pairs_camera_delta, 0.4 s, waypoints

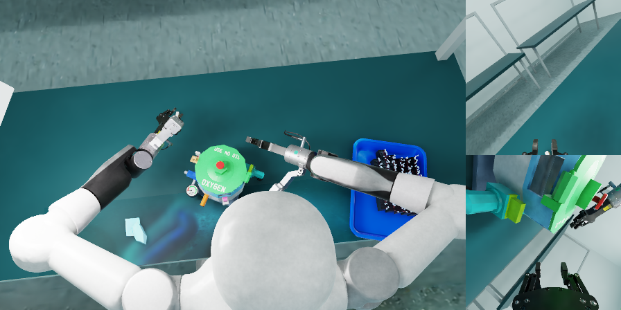R 69 -46 1157, -77 -29 57, -57 -9 -82, 34. L -196 -141 1215, 35 -67 65, 73 63 25, 22. Camera 1260, -1 -36 -93

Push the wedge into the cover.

R: position x=+0 y=+0 z=+0 grip=+1 | L: position x=-19 y=-8 z=+65 rotation rx=-16.5 ry=+4.5 rz=-18.7 grip=-1
